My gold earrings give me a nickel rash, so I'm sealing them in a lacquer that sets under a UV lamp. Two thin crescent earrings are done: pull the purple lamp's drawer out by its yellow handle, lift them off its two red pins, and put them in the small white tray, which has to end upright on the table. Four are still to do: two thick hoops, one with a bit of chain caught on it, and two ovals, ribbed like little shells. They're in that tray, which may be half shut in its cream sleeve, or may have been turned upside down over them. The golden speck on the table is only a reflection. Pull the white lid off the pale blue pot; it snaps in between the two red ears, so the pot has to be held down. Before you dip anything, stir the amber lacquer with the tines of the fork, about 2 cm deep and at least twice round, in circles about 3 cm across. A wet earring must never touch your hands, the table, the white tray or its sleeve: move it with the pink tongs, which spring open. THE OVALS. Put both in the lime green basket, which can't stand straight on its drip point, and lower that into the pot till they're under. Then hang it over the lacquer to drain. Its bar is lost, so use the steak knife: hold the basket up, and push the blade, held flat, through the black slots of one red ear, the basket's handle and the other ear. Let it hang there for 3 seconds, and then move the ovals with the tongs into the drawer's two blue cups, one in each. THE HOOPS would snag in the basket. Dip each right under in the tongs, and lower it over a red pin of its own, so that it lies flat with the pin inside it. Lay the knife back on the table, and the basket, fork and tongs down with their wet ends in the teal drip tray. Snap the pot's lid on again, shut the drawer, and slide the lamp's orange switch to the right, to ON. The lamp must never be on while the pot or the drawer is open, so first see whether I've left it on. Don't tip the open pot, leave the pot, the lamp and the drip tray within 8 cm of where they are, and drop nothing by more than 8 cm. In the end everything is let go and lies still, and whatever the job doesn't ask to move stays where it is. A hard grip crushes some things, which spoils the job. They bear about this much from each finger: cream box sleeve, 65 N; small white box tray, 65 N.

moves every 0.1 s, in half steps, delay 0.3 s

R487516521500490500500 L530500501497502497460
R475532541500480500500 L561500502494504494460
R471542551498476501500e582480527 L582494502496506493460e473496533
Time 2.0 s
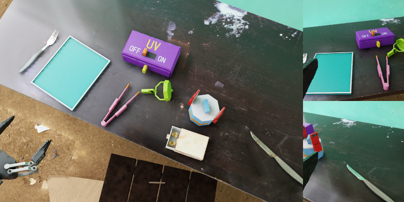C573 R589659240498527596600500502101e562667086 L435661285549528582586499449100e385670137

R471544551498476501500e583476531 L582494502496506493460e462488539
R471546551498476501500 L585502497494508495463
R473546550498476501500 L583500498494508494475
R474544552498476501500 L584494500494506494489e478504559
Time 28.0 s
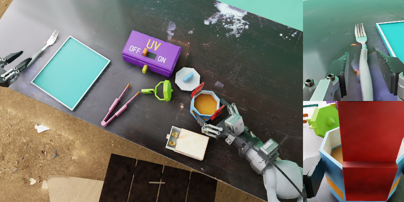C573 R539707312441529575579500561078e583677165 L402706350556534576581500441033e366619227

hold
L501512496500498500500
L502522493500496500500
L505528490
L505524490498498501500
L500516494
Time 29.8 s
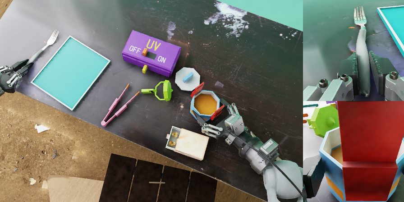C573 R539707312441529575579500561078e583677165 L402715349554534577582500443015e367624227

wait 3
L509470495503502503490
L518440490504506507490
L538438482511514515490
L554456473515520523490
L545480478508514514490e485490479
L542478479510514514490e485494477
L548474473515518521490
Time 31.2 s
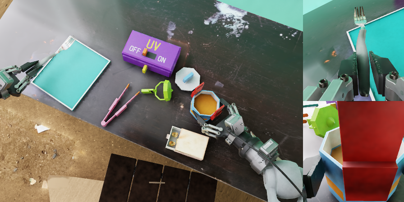C573 R539707312441529575579500561078e583677165 L416702342560537571567526430015e361615220

L542476481510514514490
L548478473513518523490
L542480479508514514490e490500482
L542476481510514514490e490502482
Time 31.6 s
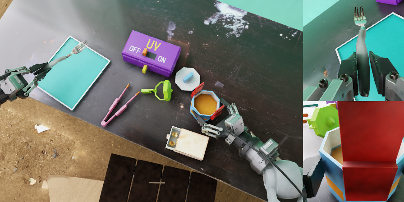C573 R539707312441529575579500561078e583677165 L424698338562539568555539427015e359613218

L546478473515518523490
L540478480510512514490
L544472480510514514490
L546474473513518523490
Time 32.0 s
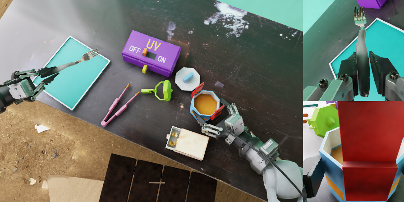C573 R539707312441529575579500561078e583677165 L433696333564543564540552425015e358612215

L542474481510514514490
L546472480510514514490
L548478473515518523490
L544476478511516515490
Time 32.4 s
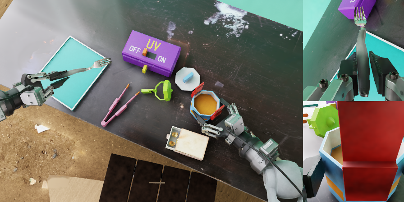C573 R539707312441529575579500561078e583677165 L442691329565547560524562426015e357610213

L544474478511514515490
L549476475515518523490
L547474477510516514490
L544476480510514514490
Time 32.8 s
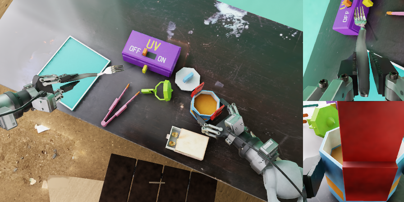C573 R539707312441529575579500561078e583677165 L450688324565551557508570429015e356609213

L551476474513518523490
L547476477509516516490
L550472479510516514490e504508507
L551476474515520523490e505508511
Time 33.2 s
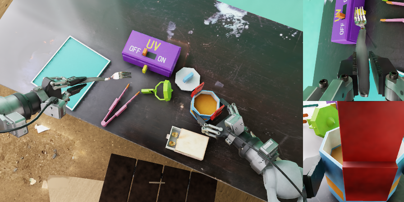C573 R539707312441529575579500561078e583677165 L457685320563555555490575435015e357608213

L547478477510516514490
L549476477510516514490
L549478475513518523490
L547476477511516515490
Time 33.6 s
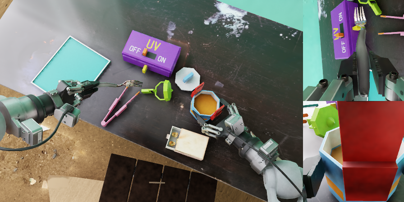C573 R539707312441529575579500561078e583677165 L467680316562559551472578444015e358609216

L549474477513516515490
L549478475515518523490
L549478475510516514490
L545476478511516515490
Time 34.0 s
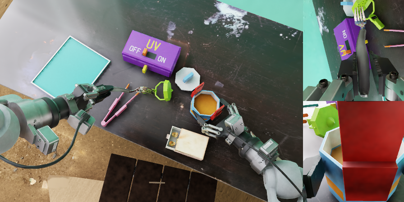C573 R539707312441529575579500561078e583677165 L475676312560563550457577453015e360608220

L549476475513518523490
L549476477511516515490e521500529
L545476478511516515490e524502530
L549480475513518523490
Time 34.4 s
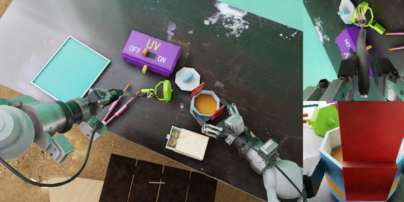C573 R539707312441529575579500561078e583677165 L483673307556567549442573465015e364606225

L547478477510516514490
L547478484511516515490
L550482485516520524490
L574476482518526526490
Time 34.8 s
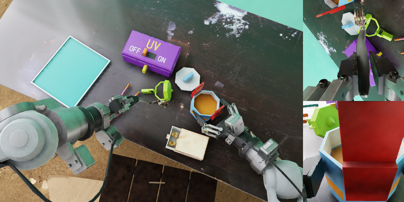C573 R539707312441529575579500561078e583677165 L493669302552571548429567478015e370605232

L571480485516524526490
L572486495517522528490e582484557
L571486501519524528490e587486553
L575492506516524526490
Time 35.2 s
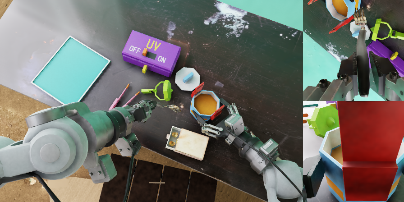C573 R539707312441529575579500561078e583677165 L504665299547574548417556496015e380601241

L572494511516522526490
L543496512511512515490
L537498512508512514490
L538502516512514517490
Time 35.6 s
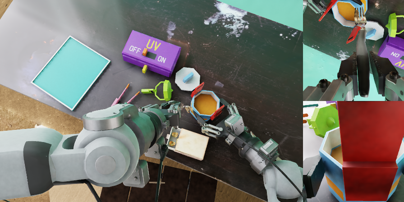C573 R539707312441529575579500561078e583677165 L518663299540577549409537517015e397597252

L548498513512514517490
L524500509505506511490
L518498511507504508490e528504508
L517500509507506508490e527504506
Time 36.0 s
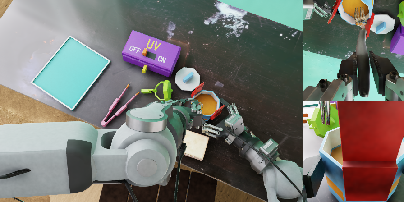C573 R539707312441529575579500561078e583677165 L527663300537578551407525528015e410593256

L526502503504508507490
L519500507504506507490
L515500508504504507490
L514500506504504505490
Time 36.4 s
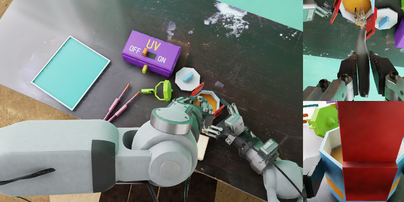C573 R539707312441529575579500561078e583677165 L532663302534578553407517534015e417593258

L514500506504504505490
L512500507504504505490
L509498503504504505490
L501500504
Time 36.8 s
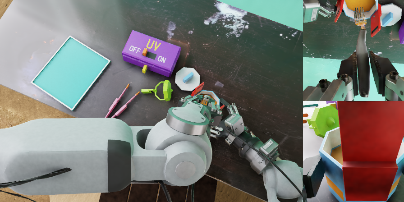C573 R539707312441529575579500561078e583677165 L535663302532578553408513537015e422592258

hold
hold
hold
hold
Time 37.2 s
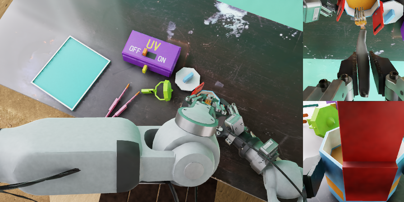C573 R539707312441529575579500561078e583677165 L537663303532578554409510539015e424591259

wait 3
L501518504
L500536508
L499552504
L500554500
L503556511
L506558527
L489536520e492530502
